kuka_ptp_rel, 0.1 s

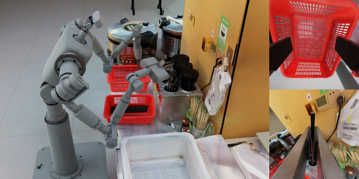R joints 163 -91 -86 -118 35 80 7, 568 -146 506, 83 54 -12, 46 -80 -39, 5. L joints -151 -89 101 -114 -10 140 -17, 456 412 197, 0 -1 -100, 0 -100 1, 88. Camera 168 -1551 1320, 11 82 -56, 99 -13 0

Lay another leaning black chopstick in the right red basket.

R: PTP_REL {A1 -0.10, A2 -0.91, A3 -2.87, A4 3.75, A5 -1.60, A6 3.69, A7 3.24}
R: GRIP(0.0)
L: GRIP(87.6)
